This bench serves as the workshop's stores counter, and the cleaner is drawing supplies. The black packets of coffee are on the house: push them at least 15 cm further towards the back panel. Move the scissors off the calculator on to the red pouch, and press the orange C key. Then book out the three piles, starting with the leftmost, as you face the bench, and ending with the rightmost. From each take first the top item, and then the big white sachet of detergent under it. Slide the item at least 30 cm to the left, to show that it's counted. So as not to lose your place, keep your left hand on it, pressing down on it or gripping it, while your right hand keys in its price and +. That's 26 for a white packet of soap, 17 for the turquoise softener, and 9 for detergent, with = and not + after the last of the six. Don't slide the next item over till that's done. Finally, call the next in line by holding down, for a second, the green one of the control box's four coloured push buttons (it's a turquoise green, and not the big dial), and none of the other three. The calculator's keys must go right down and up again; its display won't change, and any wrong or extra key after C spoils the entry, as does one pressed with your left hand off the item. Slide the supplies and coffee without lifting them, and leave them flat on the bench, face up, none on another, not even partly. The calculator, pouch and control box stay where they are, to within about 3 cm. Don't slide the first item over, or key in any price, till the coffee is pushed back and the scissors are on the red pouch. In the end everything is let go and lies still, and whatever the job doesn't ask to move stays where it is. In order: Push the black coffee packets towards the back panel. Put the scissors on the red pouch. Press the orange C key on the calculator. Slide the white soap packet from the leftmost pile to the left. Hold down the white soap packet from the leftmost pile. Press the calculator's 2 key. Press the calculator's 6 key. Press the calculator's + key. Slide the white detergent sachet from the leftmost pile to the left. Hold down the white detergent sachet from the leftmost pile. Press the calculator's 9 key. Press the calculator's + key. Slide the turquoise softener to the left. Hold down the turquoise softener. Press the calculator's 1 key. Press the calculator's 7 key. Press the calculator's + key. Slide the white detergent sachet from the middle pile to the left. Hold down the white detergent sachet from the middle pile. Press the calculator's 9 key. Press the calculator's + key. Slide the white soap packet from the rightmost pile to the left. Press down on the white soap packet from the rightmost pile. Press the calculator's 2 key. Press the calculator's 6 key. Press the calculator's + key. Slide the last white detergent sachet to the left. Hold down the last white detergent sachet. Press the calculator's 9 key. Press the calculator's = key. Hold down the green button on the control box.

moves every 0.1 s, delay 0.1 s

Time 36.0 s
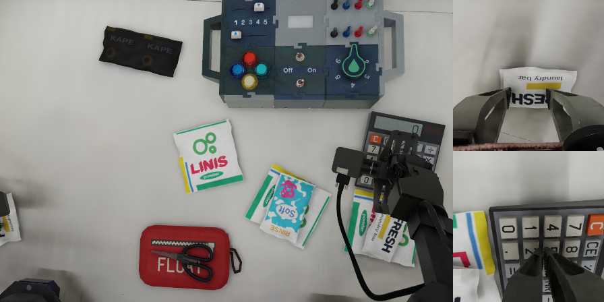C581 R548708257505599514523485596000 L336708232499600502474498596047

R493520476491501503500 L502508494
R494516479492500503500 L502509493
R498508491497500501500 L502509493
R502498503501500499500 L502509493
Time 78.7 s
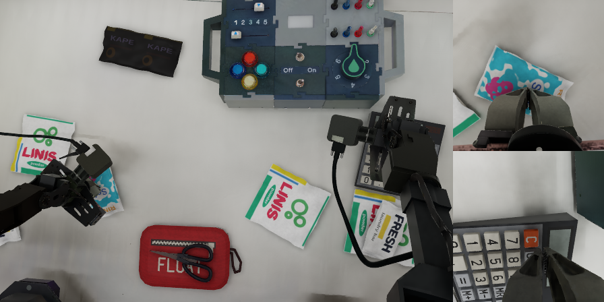C581 R548702272506598521521478595000 L395709245504600505431499573000

R523500486 L500507494
R522501484501501499500 L500507493
R524502481 L500507493
R531502477500502499500 L500507493
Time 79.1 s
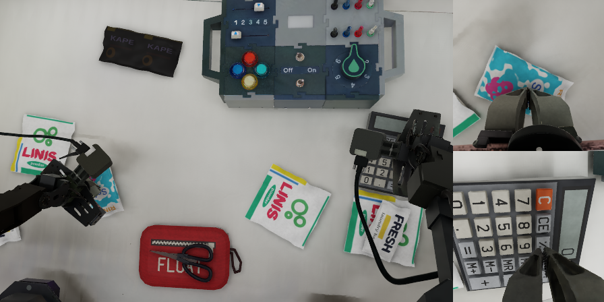C581 R556702267508597522521477595000 L395709245504600505431499573000

R523501484 L500507493
R522501484 L500507494
R524501482 L500507493
R522501485501501499500 L500507493
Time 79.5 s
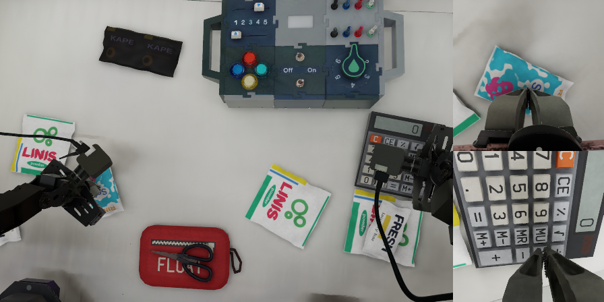C581 R566703259509597521522477595000 L395709245504600505431499573000

R509510479496502502500 L500507493
R494519475492499504500 L500507494
R488524471490498506500 L500506494
R485530468488498507500 L500507493
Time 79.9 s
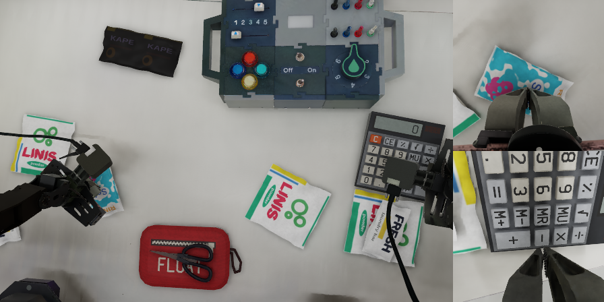C581 R570704253508598519523479595000 L395709245504600505431499573000

R482532466487499507500 L500507494
R481530469488499507500 L500507494
R487520480492500505500 L500507494
R489516483493500504500 L500507493
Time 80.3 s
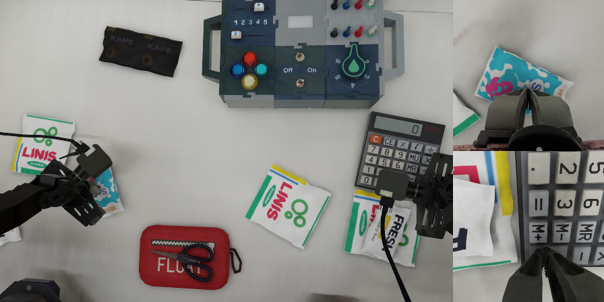C581 R566711246503599510522490597000 L395709245504600505431499573000

R495507494497500502500 L500507493
R501497504501501499500 L500507493
R505492511504501498500 L500506494
R511484519508501496500 L500506494
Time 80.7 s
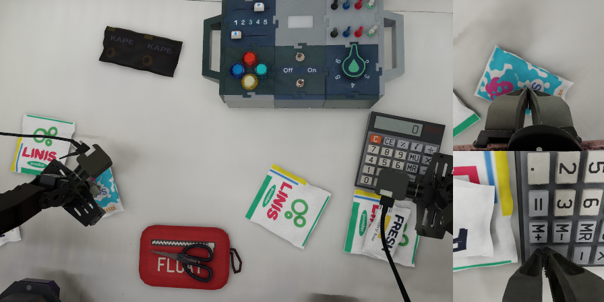C581 R566711246503599510523489597000 L395709245504600505431499573000

R516476527511501494500 L500507494
R516476528510501494500 L500506494
R504478514505501496500 L500492496499500500500
R491481499 L499478500500500500500
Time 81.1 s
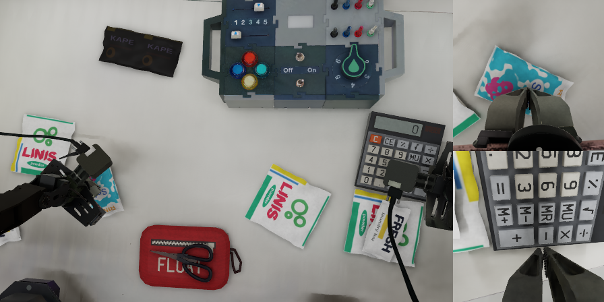C581 R571704253509598520523479595000 L395709244504600505431499573000

R488487495 L500478501
R477493489496501499540 L492479499
R468496483494503498540 L484480495499500501500
R463496481493502497535 L479480493498500502500
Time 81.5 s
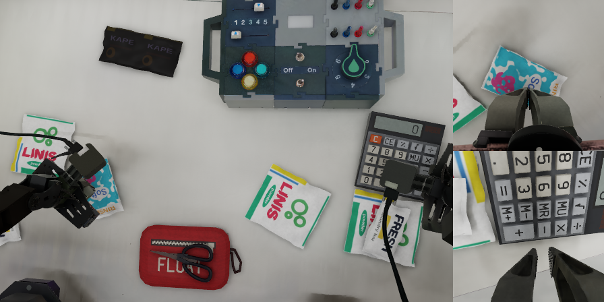C581 R567699250512598519528479594020 L394702244504600505432499573000

R462498481493502496515 L480489492497500502500
R463501478492502496500 L483498491497501502500
R462502477492502496500 L484503491497500501500
R473502483494501497500 L489502493
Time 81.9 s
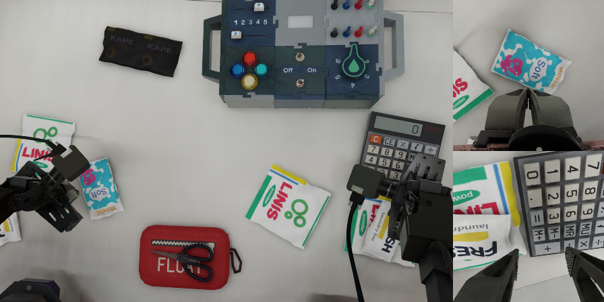C581 R554698244516598510533485593044 L388698242503600503432500573000

R472502483494501497500 L494501495
R470502479493503497500 L497500498
R463503477492503496500 L499501498
R472503483494501497500
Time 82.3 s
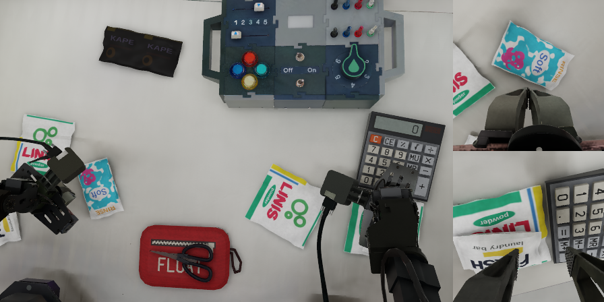C581 R544697238520598503538490592044 L386698241502600502432500573000

R474504481493501497500 L499501498
R472506477492502497500
R465508473490503496500
R473507479492501497500
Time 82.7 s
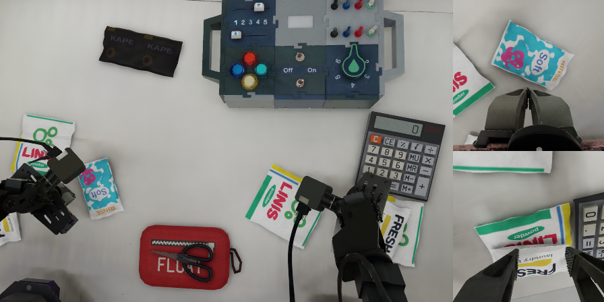C581 R534698233523597495542495590044 L386699241502600502432500573000

R476510480492502496500
R478512479492503496500
R477513479492502496500
R480512482493501497500
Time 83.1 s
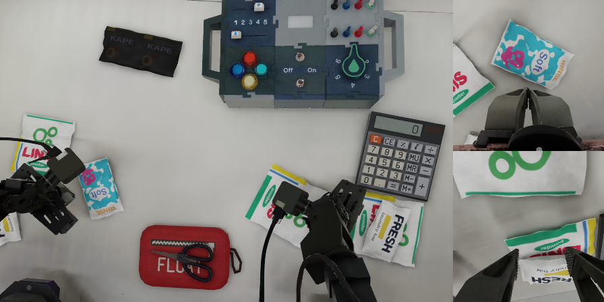C581 R525700228526596488546499589044 L386699241502600501432500573000

R489509486495500498500
R492510493497500499500
R493511498499500499500
R493512500
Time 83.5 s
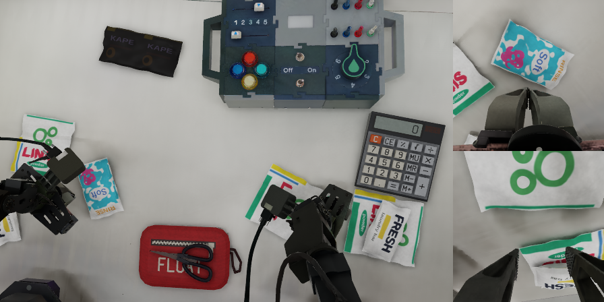C581 R521702226527595485548500588044 L386699241502600501432501573000

R493510502500500500500
R495507502
R496505503
R496504504500498500500
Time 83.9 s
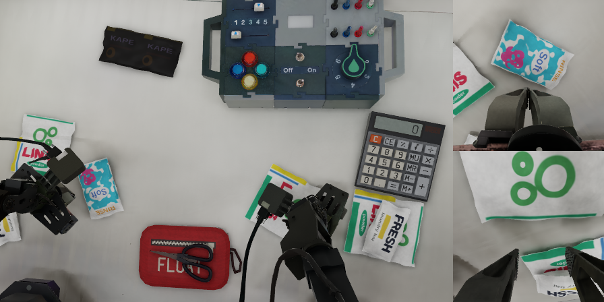C581 R519704226526595486549500587044 L386699241502600501432501573000

R497504503
R497504501
R498504497498499499500
R499504495498499499500
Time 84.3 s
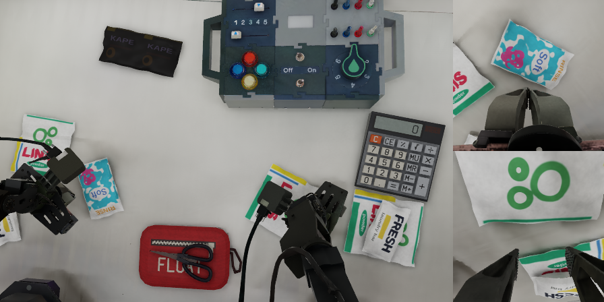C581 R519704227526596487549499587044 L386699241502600501432501573000

R499504495
R499504495498498499500
R499504495497498499500
R499504495
R500504495498499499500
R499504495
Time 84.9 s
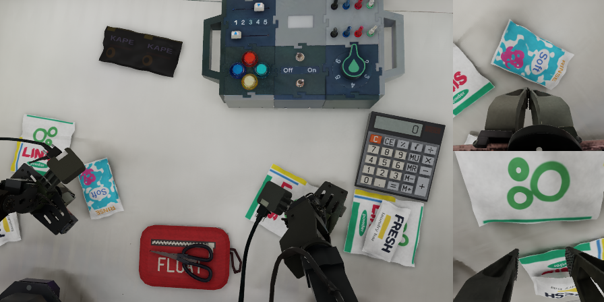C581 R519704227526596487549499587044 L386699241502600501432501573000

R500504496
R500503497
R500502498
hold
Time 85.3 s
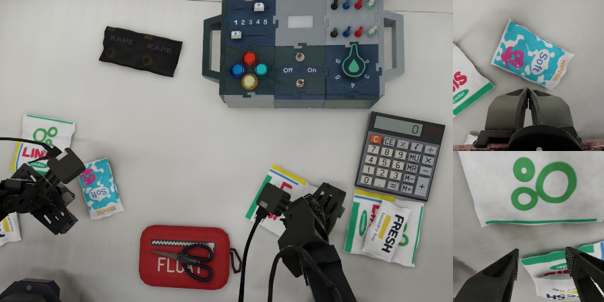C581 R519705227527595485548500588044 L386699241502600501432501573000

hold
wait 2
R500509504
R499517508501500500500
R499520508
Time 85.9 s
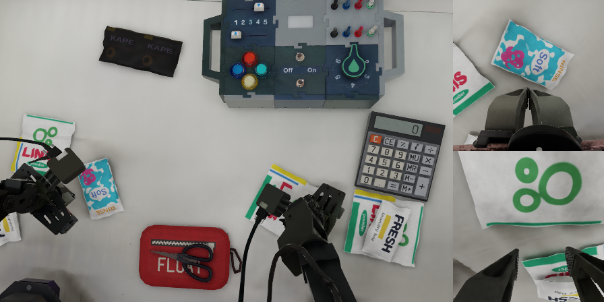C581 R519707226527595485548500588044 L386699241502600501432501573000

R499519508
R490512511
R480506516
R472501519
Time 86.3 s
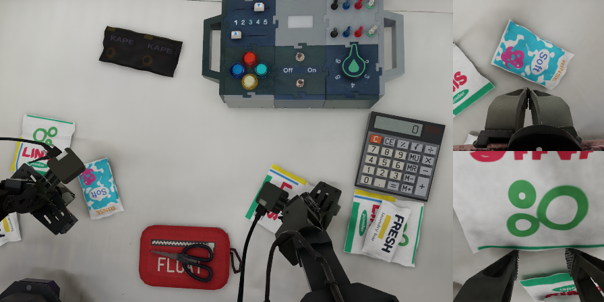C581 R517713228527595485548500588044 L386699241502600501432501573000

R468499519
R465498521
R463497523502499501500
R473497518
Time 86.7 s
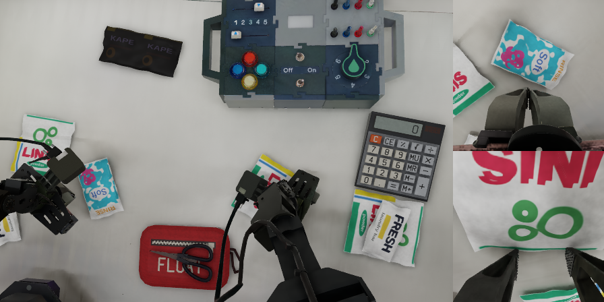C581 R507713234528595486547500588044 L386699241502600501432500573000

R472497518
R468497521501499501500
R466497521
R463496522
